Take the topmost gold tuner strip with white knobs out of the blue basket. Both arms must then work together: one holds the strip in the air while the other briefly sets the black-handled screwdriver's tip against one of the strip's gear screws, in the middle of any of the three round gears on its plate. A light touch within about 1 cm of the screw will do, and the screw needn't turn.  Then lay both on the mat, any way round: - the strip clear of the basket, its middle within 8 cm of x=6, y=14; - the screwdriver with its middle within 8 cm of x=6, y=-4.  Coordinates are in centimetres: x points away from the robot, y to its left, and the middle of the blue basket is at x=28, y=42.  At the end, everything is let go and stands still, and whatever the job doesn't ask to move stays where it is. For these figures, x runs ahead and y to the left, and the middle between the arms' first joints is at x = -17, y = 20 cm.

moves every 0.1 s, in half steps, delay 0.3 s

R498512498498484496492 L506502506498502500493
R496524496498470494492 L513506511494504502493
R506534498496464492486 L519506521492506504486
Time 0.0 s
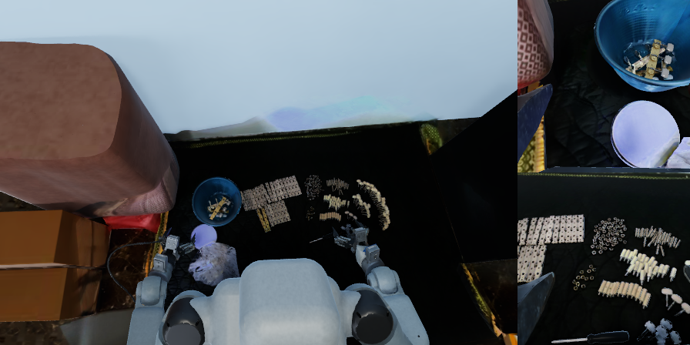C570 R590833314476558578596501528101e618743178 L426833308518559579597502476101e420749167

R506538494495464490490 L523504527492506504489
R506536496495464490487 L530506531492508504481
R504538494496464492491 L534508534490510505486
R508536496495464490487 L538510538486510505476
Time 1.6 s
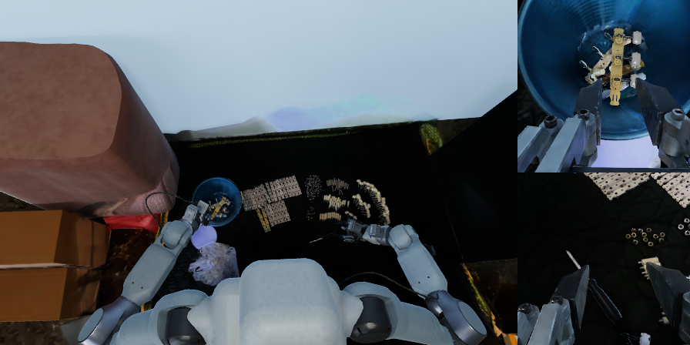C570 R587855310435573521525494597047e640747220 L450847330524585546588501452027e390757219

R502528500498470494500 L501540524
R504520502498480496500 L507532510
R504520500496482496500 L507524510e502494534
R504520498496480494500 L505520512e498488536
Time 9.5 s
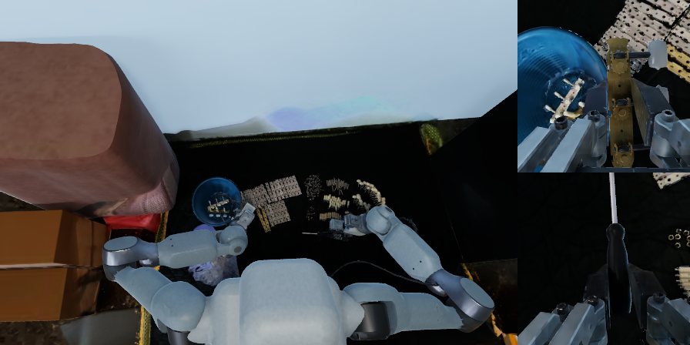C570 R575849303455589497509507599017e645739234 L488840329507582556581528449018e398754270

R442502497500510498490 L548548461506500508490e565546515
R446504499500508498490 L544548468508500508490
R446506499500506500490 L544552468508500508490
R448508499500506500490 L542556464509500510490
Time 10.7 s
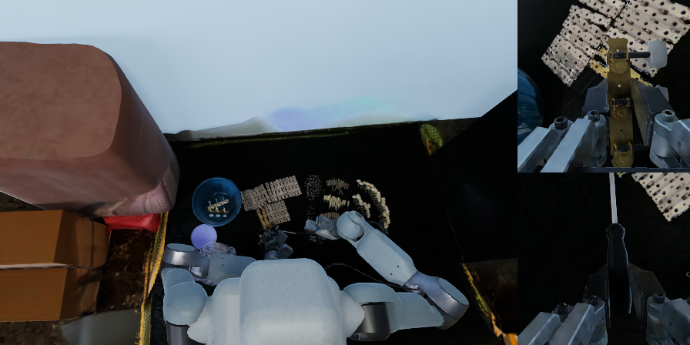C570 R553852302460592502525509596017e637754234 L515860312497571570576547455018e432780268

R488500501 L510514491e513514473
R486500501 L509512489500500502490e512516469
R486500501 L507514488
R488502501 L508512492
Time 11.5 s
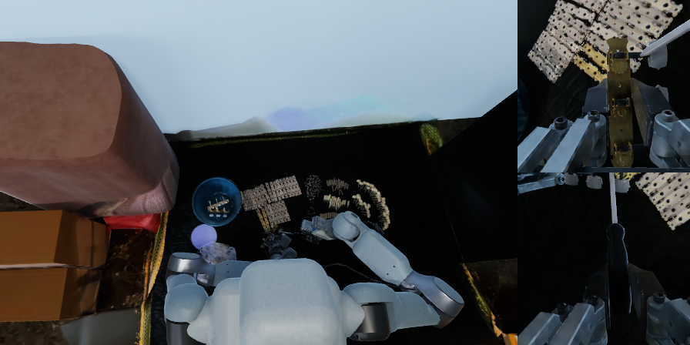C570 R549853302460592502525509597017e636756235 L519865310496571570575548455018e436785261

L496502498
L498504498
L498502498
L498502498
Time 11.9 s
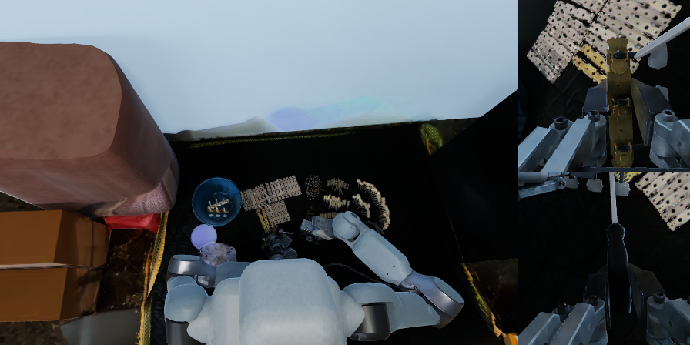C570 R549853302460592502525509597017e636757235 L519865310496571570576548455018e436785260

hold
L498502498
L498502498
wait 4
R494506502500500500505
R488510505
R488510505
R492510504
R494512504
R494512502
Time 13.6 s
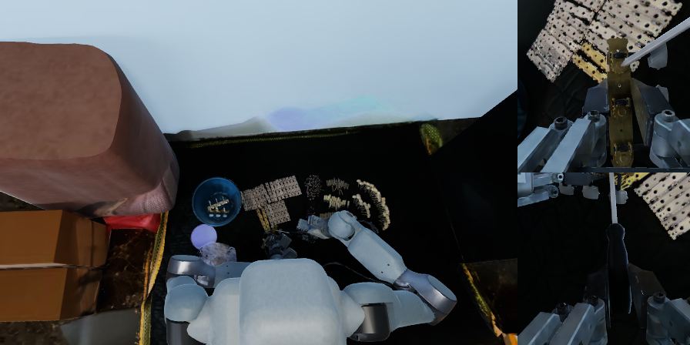C570 R546856304460591502524508597017e633760237 L519865309496571570575548455018e436785260

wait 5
R502502504
R500502506
R498502504
hold
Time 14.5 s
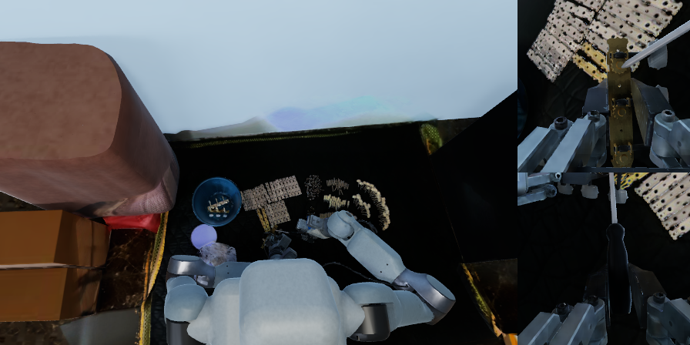C570 R546857304460591502524509597017e632761237 L519865310496571570575548455018e436785260

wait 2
R516492493 L504506494498502500490
R533484488 L507512490494504502490
R553494481504498504500 L513522481490510507490
R555504479507494510500 L515528477488514509490
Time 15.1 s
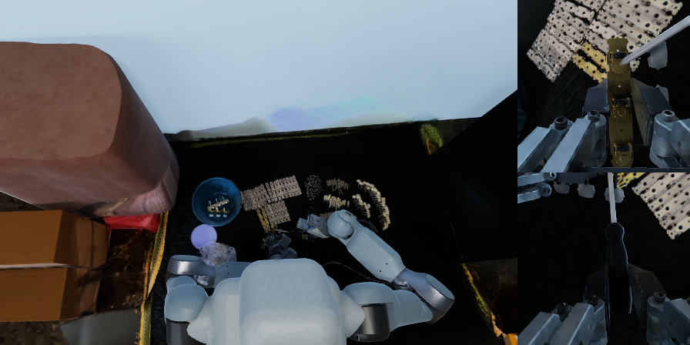C570 R546857304460592502525509597017e633760237 L519865309496571570575548455018e436785260

R549510475502494506500 L509522486490510507490
R555524481504496504500 L506526492490510507490
R553532481506494508500 L508532492488512507490
R569542474504496508500 L505536490488512509490
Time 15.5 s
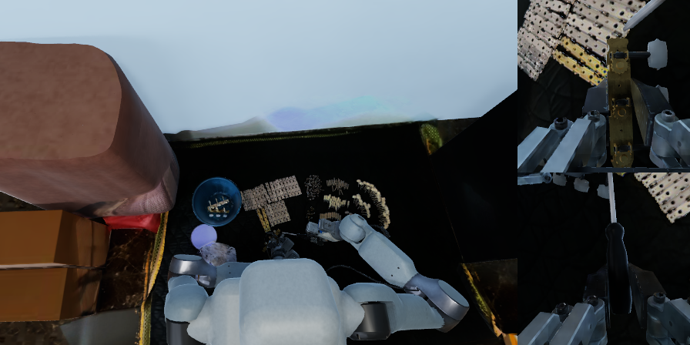C570 R555857301456590503521507597017e638753232 L522869305498576565570547447018e437786260

R567546477504496508500 L502534498494508506490
R567550477504494506500 L500534502
R563550477504494506500 L494534506
R553554481504496506500 L496520504e511494519
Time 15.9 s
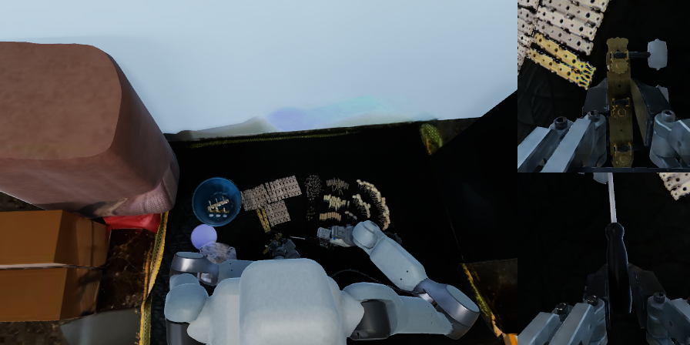C570 R565863298450586506516503599017e641748229 L524876302500581559564545438018e439785262

R539554484 L494508504e507492524
R525546487500500502500 L498500506
R520534495 L496500506
R514522497500500502500 L496500504
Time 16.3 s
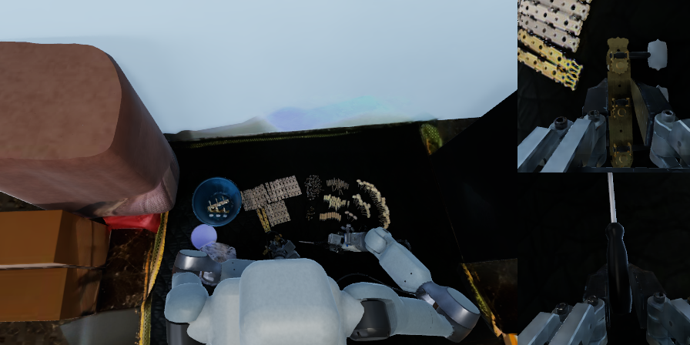C570 R575873295446584507512500599017e640748227 L524881302500581558563545437018e441785264

R506520498 L496500506
R502520498 L496500506e503494518
R500518496 L496500504e503492520
R502514498 L498500504
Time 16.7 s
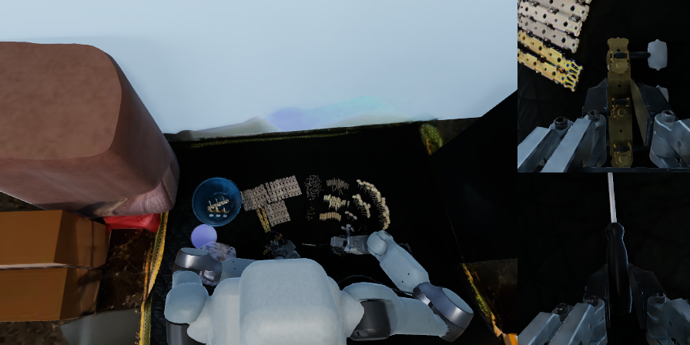C570 R578879294444583507512500599017e638752227 L524881302500581559563546437018e441785266

R502514500 L498500504
R500514498 L498500504
R500514498 L498500504
R500510498
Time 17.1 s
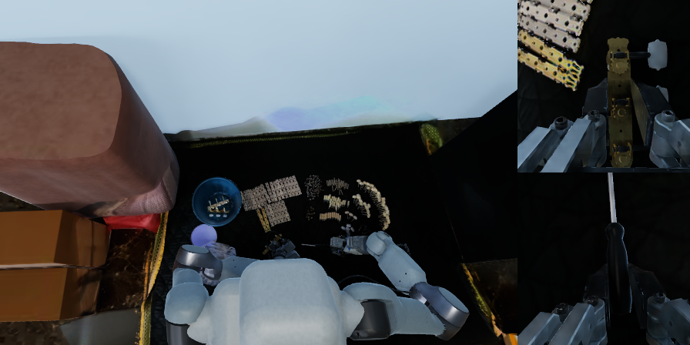C570 R578882293444583507512500599017e637755228 L524881302500581559563546437018e442784268

R502504500
hold
hold
hold
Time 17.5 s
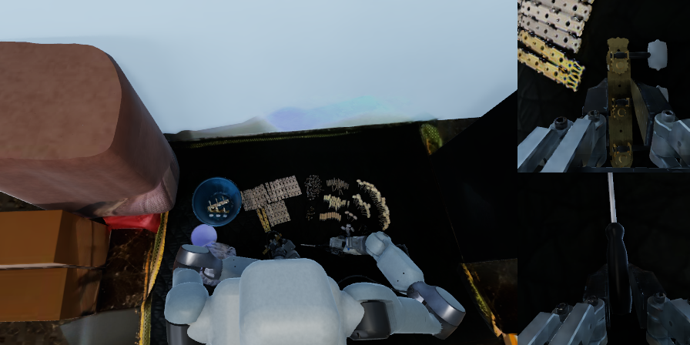C570 R578885293444583507512500599017e635756228 L524881302500581559563546437018e442784268

hold
R500500498500500500518 L500500500500500500514
R500500498500500500518 L500500500500500500509
R500500498500500500514 L500500500500500500507
hold
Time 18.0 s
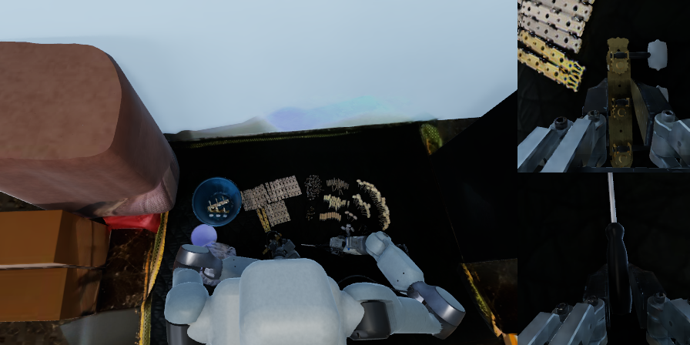C570 R579885293444583507512500599018e635756228 L524881303500581559563546437018e442784268

hold
hold
hold
R500484500500500500506 L504486496
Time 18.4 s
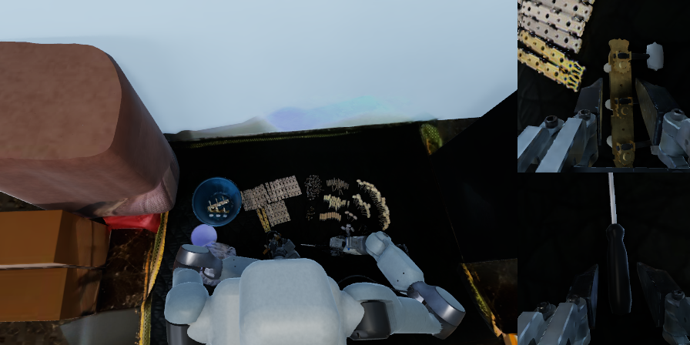C570 R579885293444583507512500599033e636756228 L524881303500581559563546437026e442784268

R500470500500500500506 L506472494
R498450504502498500512 L506454492494500492508
R496440506502498500509 L496446494487500487508
R502434506502500502514 L488436505487500483522
R504430504502500502510 L486430505487500483518
R506440502500498500511 L486438505487500485522e446452545
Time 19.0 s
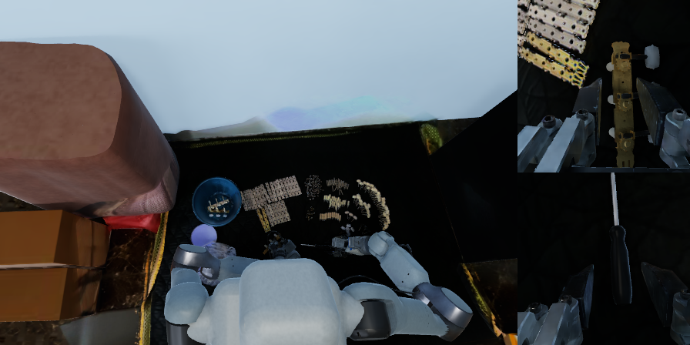C570 R580879293445583506512500599043e639751227 L524875301501583556564543436030e438782269

R502448504500498502507 L492448504489500487514e459450550
R496470502 L496468506496502492508
R494488500 L500488498
R490496499 L502500496
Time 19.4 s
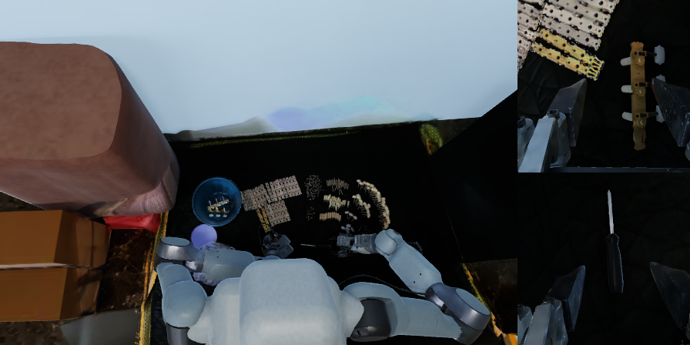C570 R583867293445583507512500599057e644741227 L520864302510587548568529433055e427775274

R490496501 L500500498
R494496500
R494496500
R494496500
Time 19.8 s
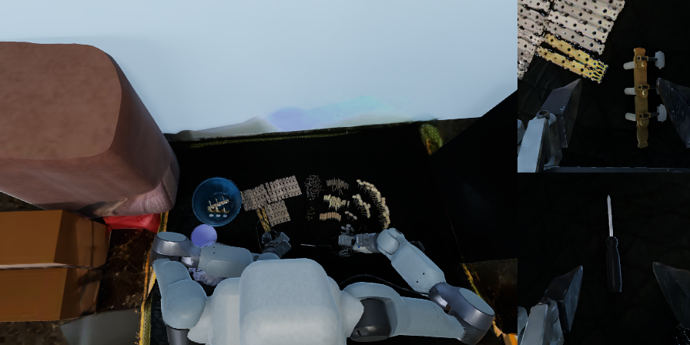C570 R583865293445583507512500599059e645739227 L520861302512587547569527432060e425772277

R494496502
R496496502
hold
hold
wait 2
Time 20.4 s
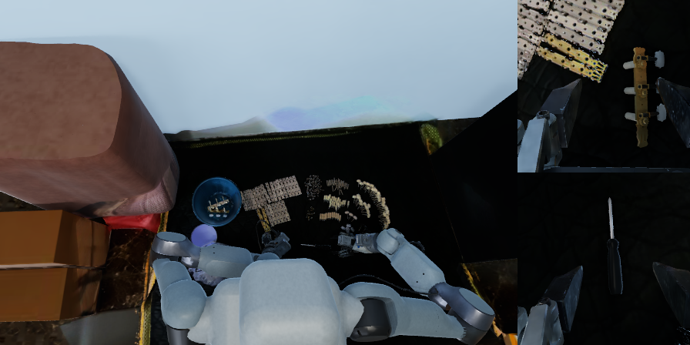C570 R583865293444583507512500599059e645739227 L520861302512587547569527432060e425772277

hold
hold
hold
hold
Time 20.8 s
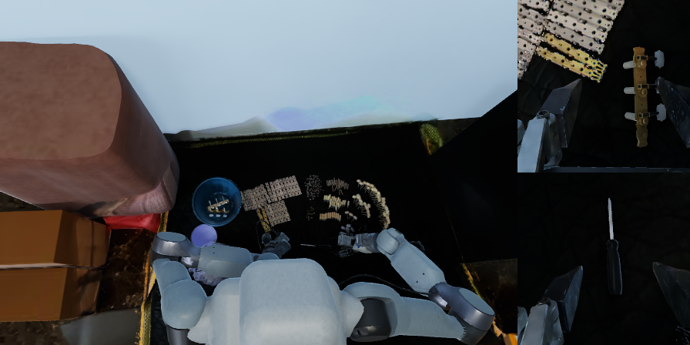C570 R582865293444583507512500599059e645739227 L520861302512587547569527432060e424772277

hold
hold
hold
hold
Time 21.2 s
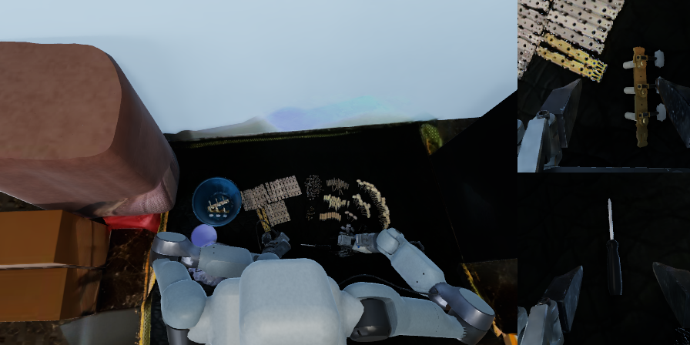C570 R582865293444583507512500599059e645739227 L520861302512587547569527432060e424772277

done
